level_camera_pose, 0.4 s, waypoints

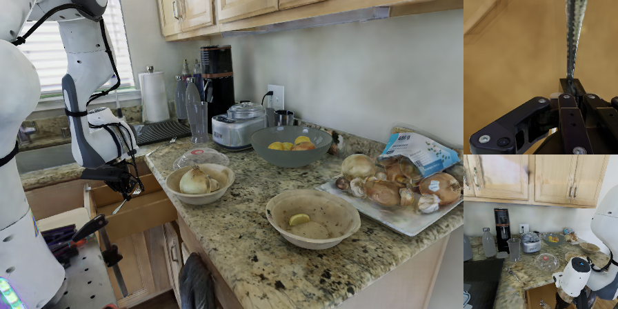R -416 497 867, 4 99 15, -98 0 21, 6. Camera 412, -2 37 93, 100 5 0
R396624467504599515402500521006

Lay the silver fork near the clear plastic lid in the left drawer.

R392635469503599517402500518000
